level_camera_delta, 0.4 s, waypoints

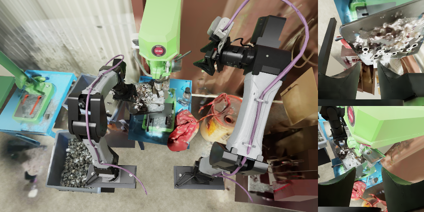R 136 409 410, -78 30 55, 47 -30 83, 52. L -131 754 453, 13 98 12, 15 -14 98, 34. Camera 831, 0 88 48, 100 0 0

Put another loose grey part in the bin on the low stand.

R500500500500500500501 L507506504497500499501
